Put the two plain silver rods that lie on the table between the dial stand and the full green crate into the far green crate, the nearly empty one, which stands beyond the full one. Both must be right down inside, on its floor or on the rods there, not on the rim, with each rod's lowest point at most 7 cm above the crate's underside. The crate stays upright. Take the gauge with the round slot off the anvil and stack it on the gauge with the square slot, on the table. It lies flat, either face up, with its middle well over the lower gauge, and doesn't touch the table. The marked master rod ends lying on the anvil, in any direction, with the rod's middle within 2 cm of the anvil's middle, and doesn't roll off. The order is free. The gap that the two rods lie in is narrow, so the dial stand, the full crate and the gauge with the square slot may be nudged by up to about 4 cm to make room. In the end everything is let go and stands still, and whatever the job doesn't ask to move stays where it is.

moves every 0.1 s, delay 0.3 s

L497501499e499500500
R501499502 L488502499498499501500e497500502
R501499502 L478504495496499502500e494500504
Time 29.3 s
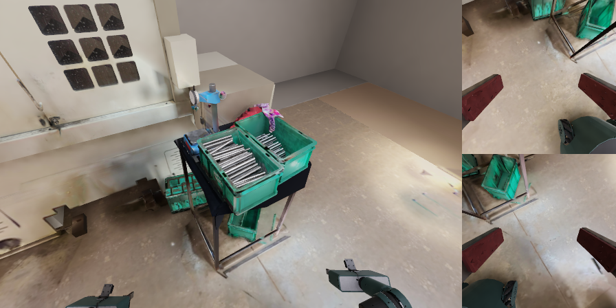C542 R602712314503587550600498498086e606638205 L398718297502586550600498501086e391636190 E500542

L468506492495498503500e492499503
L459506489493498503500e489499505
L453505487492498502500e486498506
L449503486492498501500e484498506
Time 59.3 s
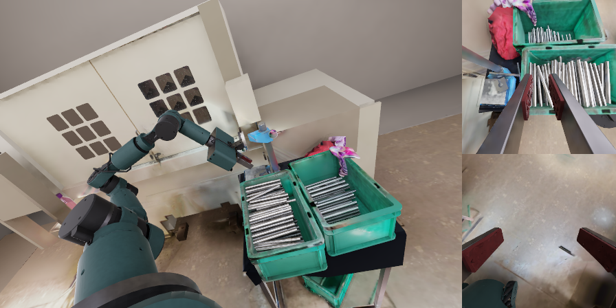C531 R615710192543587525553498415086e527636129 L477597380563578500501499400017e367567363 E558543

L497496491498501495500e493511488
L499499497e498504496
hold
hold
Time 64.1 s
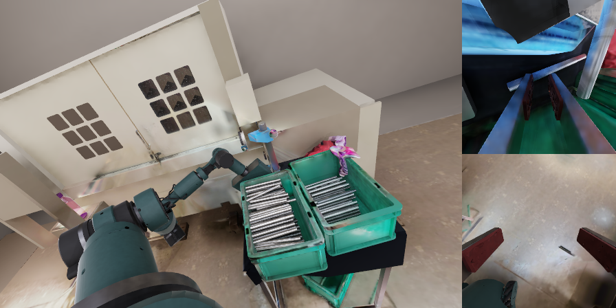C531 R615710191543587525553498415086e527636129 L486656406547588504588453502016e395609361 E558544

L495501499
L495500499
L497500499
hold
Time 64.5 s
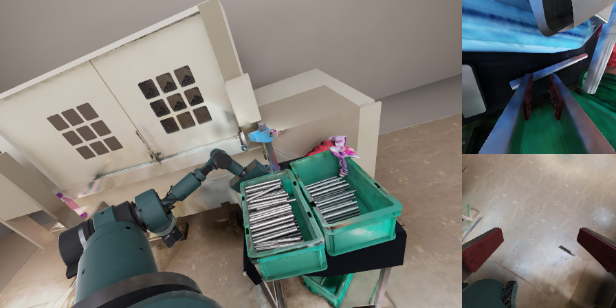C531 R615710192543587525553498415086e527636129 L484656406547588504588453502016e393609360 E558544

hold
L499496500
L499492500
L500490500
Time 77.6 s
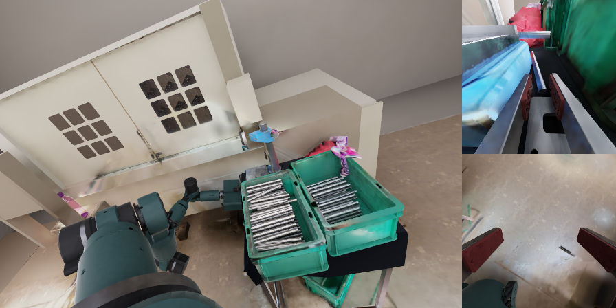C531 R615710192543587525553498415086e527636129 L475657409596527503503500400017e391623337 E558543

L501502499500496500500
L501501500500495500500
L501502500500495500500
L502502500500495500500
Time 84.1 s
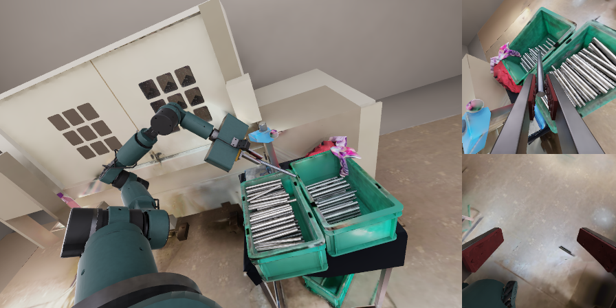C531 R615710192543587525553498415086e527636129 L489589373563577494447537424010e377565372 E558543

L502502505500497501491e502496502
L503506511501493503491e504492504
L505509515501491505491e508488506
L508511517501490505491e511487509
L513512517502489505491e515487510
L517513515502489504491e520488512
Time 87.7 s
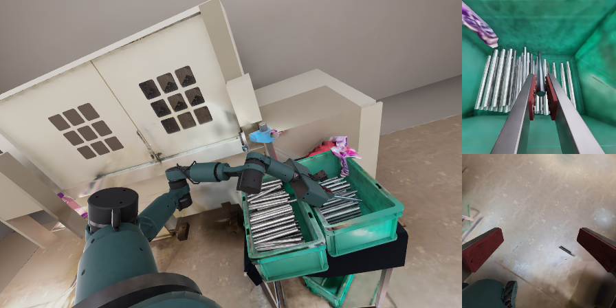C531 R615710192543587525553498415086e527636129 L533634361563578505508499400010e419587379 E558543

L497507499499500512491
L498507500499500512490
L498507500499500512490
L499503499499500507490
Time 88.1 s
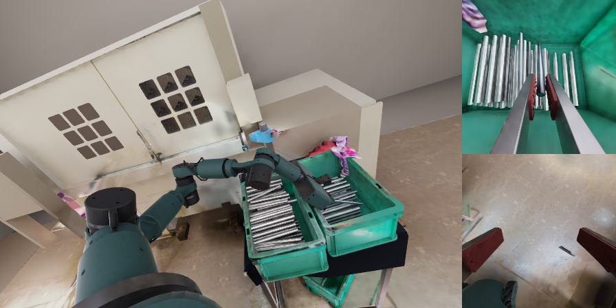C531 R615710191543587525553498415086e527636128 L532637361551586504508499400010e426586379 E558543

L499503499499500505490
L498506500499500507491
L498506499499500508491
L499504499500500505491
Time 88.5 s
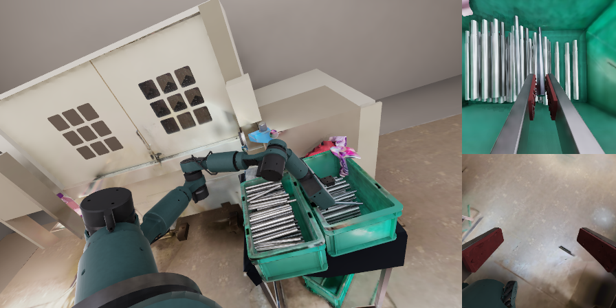C531 R615710191543587525553498415086e527636128 L531640361538592502508499400010e434584379 E558543

L499503499500500503491
L498504500499500504491
L499504500499500504491
L499504500500500504491
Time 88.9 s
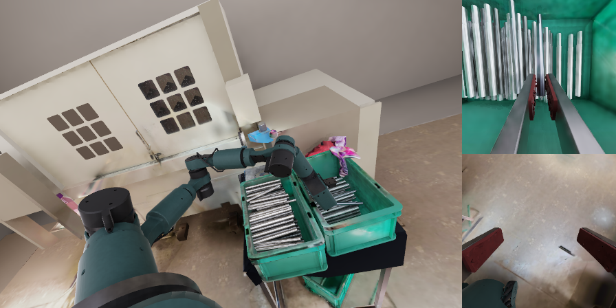C531 R615710191543587525553498415086e527636129 L531642361531595502508500400010e439583379 E558543

L499504500500500503491
L499503500500500503491
L499502500
L499502500
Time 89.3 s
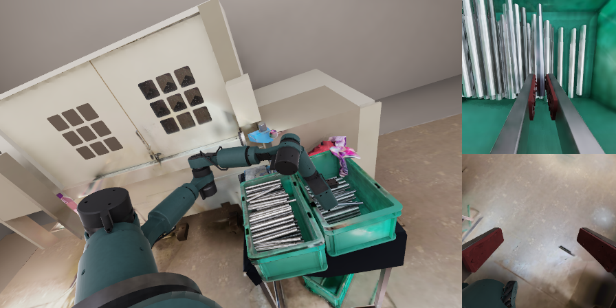C531 R615710191543587525553498415086e527636129 L531643361527596502508500400010e441583378 E558543

L499503500500500501491
L499503500499500502491
L499503500
L499502500500500502491
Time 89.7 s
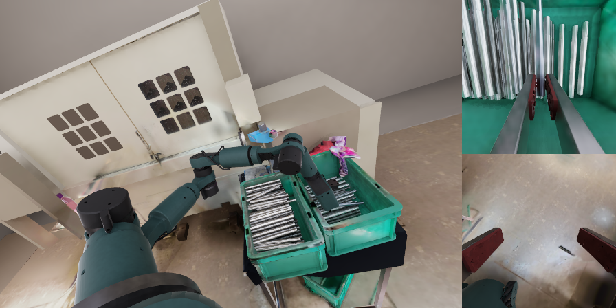C531 R615710191543587525553498415086e527636129 L530644361525597502508500400010e442582378 E558543

L499502499
L499503499
L499503500500500502490
L499503500
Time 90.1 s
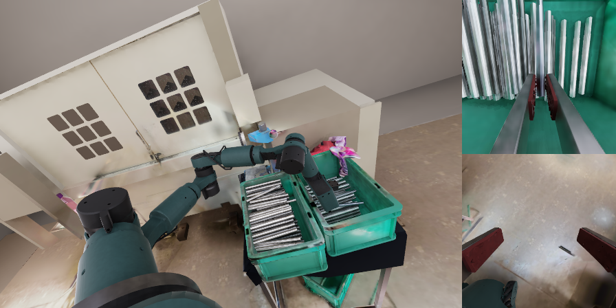C531 R615710191543587525553498415086e527636129 L530645361522597501508500400010e444582378 E558543

L499502500500500502490
hold
hold
hold
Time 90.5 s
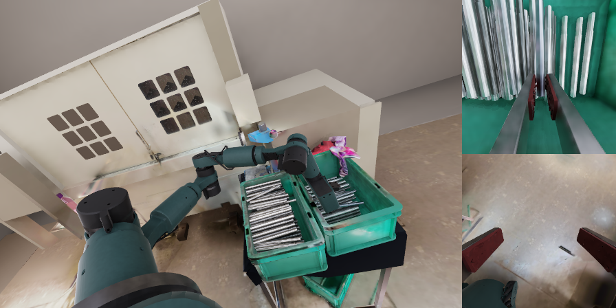C531 R615710191543587525553498415086e527636129 L530646361520598501508500400010e445582377 E558543

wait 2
L500501500500500500540
L500501500500500500540
L500500500500500500540
L500500500500500500527
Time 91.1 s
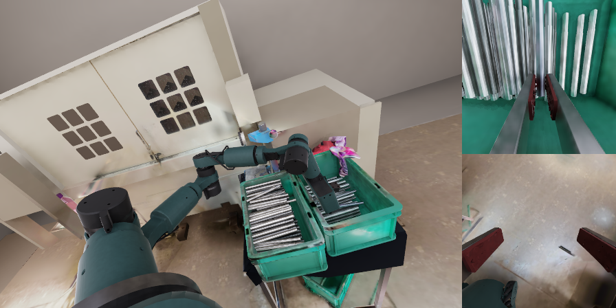C531 R615710191543587525553498415086e527636129 L530646361519598501508500400021e445582377 E558543

L500500500500500500510
hold
hold
hold
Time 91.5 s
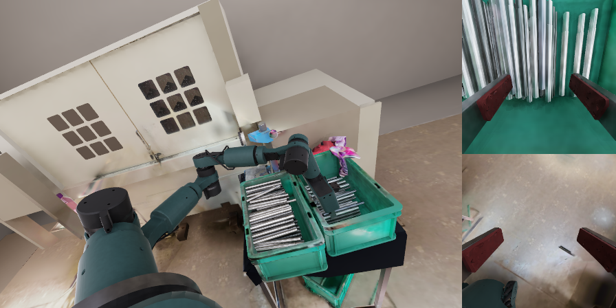C531 R615710191543587525553498415086e527636129 L530646361519598501508500400067e445582377 E558543

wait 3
L501494500
L503488500
L503488501
L502488501500500496500
L501486500500500494500
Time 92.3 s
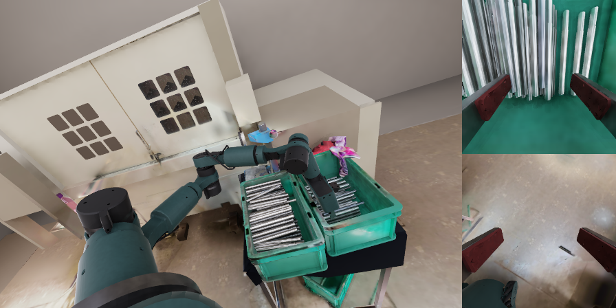C531 R615710191543587525553498415086e527636129 L530645361518598501508500400067e445582377 E558543

L501489500501499495500
L501489501501499494500
L501487501501500493500
L501489500501500494500
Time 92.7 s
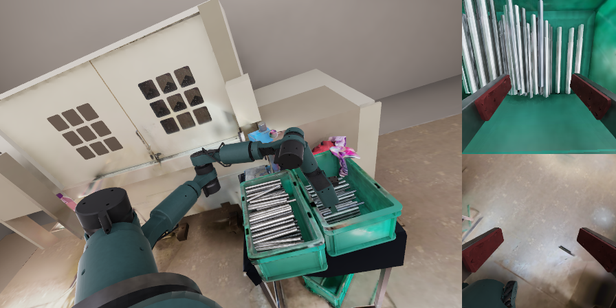C531 R615710191543587525553498415086e527636129 L531639361525597502508500400067e443581378 E558543

L501489500500500493500
L501487501501500492500
L500489501501500494500
L500495500
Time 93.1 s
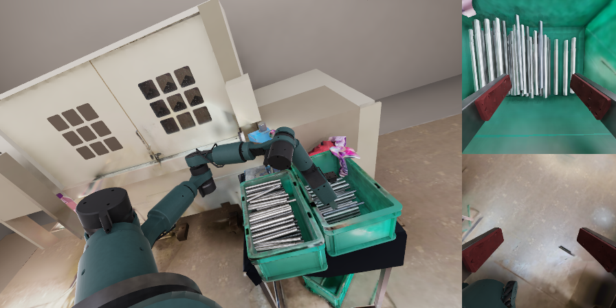C531 R615710191543587525553498415086e527636129 L532633361536593503508500400067e437581380 E558543

hold
hold
hold
L498497504e497498501
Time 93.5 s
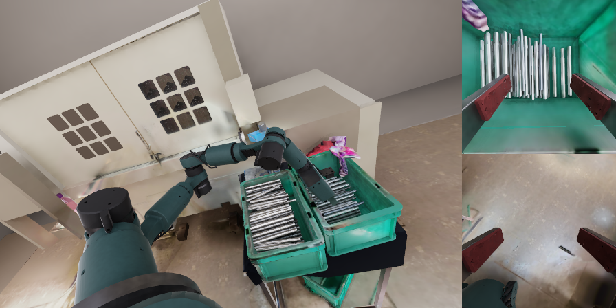C531 R615710191543587525553498415086e527636129 L532631361540592503508500400067e434580381 E558543

L494490515504501499500e490491504
L488480530508503498500e481481508
L480469542510504498500e472474510
L472461550512504498500e463469508
L464454555513504497500e454467505
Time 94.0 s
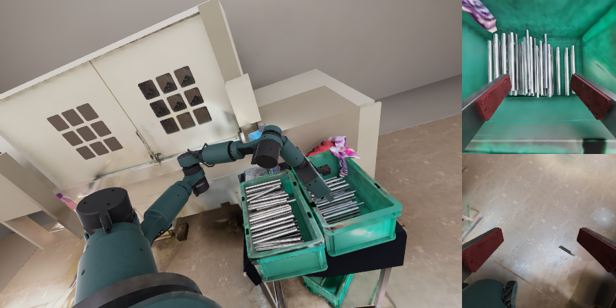C531 R615710191543587525553498415086e527636129 L528625370542590509505507400067e427575382 E558543

L456450555513504497500e445469500
L449449552513503497500e440474493
L444451546512502495500e436482485
L442456535510502494500e435492478
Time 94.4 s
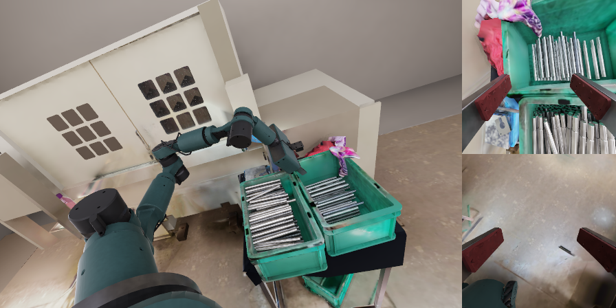C531 R615710192543587525553498415086e527636129 L514609391546587521498524403067e410565384 E558543

L443462526509503493500e439503472
L448470517507503492500e445515468
L453478509506503491500e453523465
L461483501505504490500e462530465
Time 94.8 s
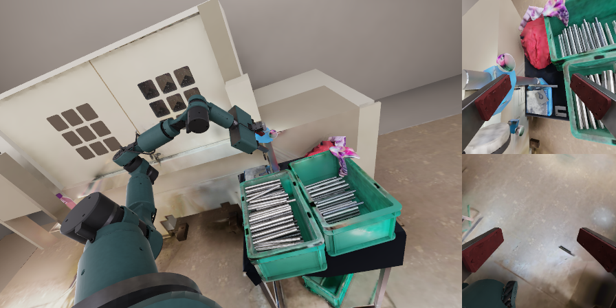C531 R615710192543587525553498415086e527636129 L488589407555577532495541409067e382562374 E558543

L471487497504504489500e472534467
L479491494503503489500e481533471
L485494493503503491500e488530476
L491495494502503493500e494523483
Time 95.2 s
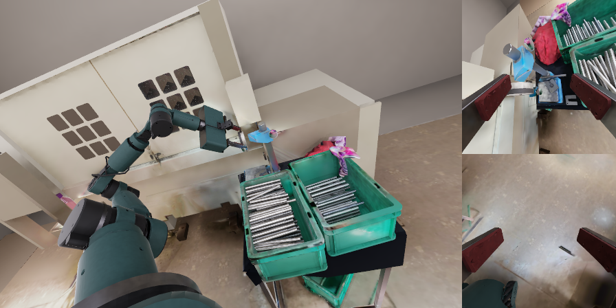C531 R615710192543587525553498415086e527636129 L472583408568566533496548412067e367572362 E558543

L496497496501501495500e497513490
L499499499e499505496
hold
hold
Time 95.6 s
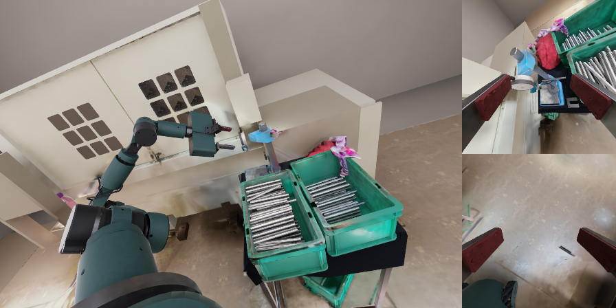C531 R615710192543587525553498415086e527636129 L469581405574559532497550413067e363580355 E558543

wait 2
L498502503499500500500e501501500
L495510511496499499500e502506499
L492520521492498497500e504512498
L491530527489497495500e506517497
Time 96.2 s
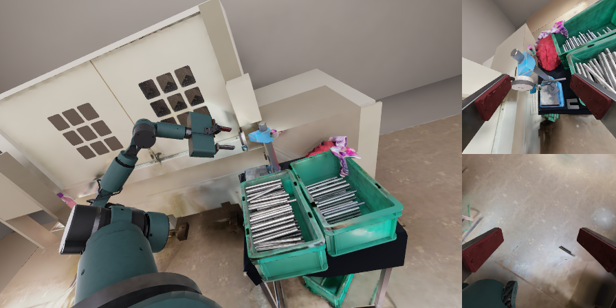C531 R615710192543587525553498415086e527636129 L469581406574559532497550414067e363582354 E558543

L491541529487497494500e510522497
L495550526485498493500e514526498
L501557521484499492500e517527499
L508561514484500492500e520527500
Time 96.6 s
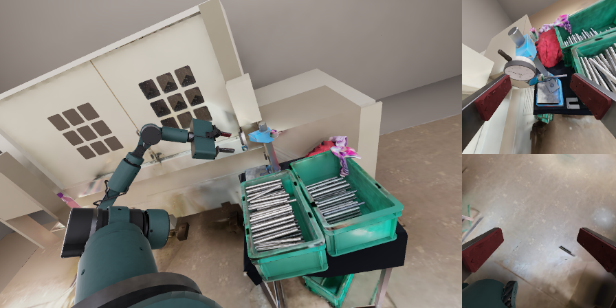C531 R615710192543587525553498415086e527636129 L465598418577559524503533406067e367590354 E558543

L514562506485501492500e522526501
L520555499487503492500e523523502
L520547495489503494500e521519502
L519535493492502496500e517514502
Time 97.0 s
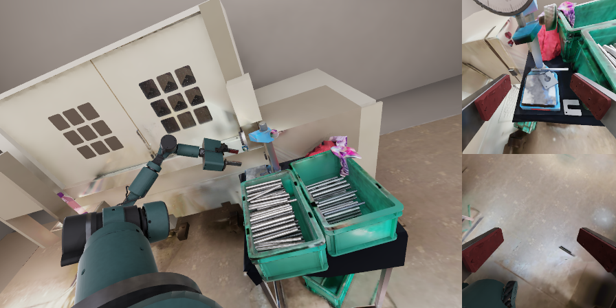C531 R615710192543587525553498415086e527636129 L469624423583554509505510401067e375600353 E558543

L512520495496501498500e510508501
L505506499e504503500
hold
hold
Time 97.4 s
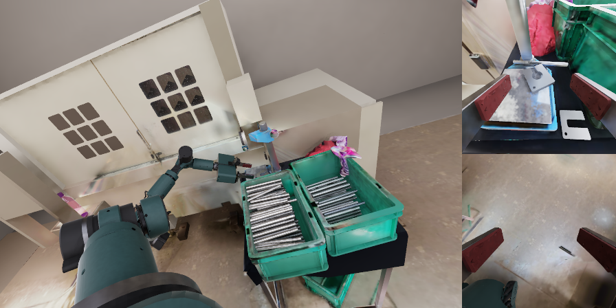C531 R615710191543587525553498415086e527636129 L476637420586551502502500400067e381605354 E558543

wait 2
L503503500
L505505500500501500500
L505504500
L505503500
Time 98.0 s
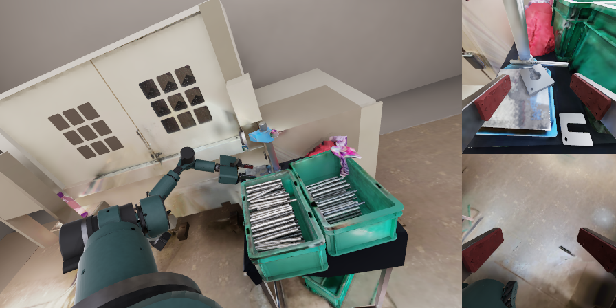C531 R615710192543587525553498415086e527636129 L476638421586551502502500400067e382606354 E558543

L505504501500501499500
L504504501
L504502500
L503503500
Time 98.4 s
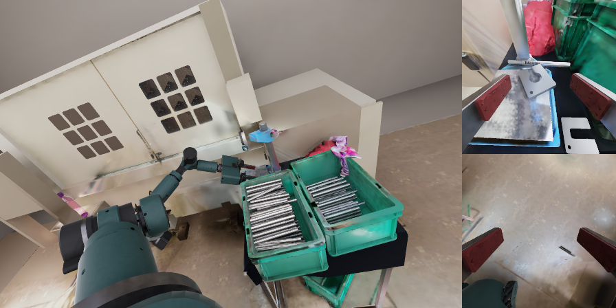C531 R615710192543587525553498415086e527636129 L478640421587550501501500400067e383606355 E558543

L502503500500501500500
L502502500
L502501501
L502502500
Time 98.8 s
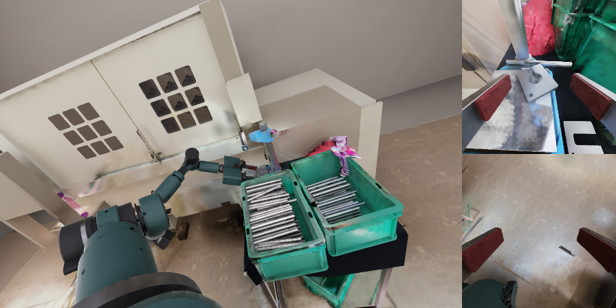C531 R615710192543587525553498415086e527636129 L479641421587550500500500400067e384607355 E558543

L501503500
L501502500
L501502500
L501502500
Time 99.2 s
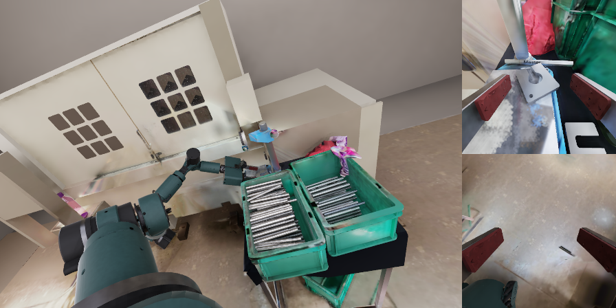C531 R615710192543587525553498415086e527636129 L480642421587550500499500400067e385607356 E558543

L501502500
L501502500
L501502500
L501503501
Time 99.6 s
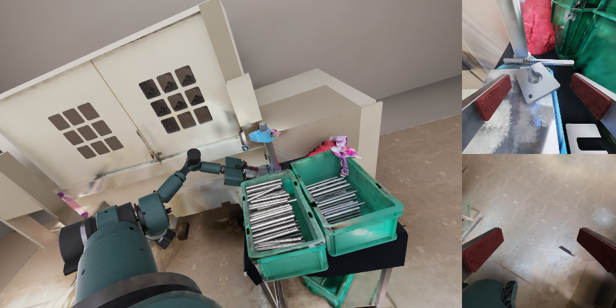C531 R615710192543587525553498415086e527636129 L480642421587550500499500400067e385607356 E558543

L501503501
L501502500
hold
hold
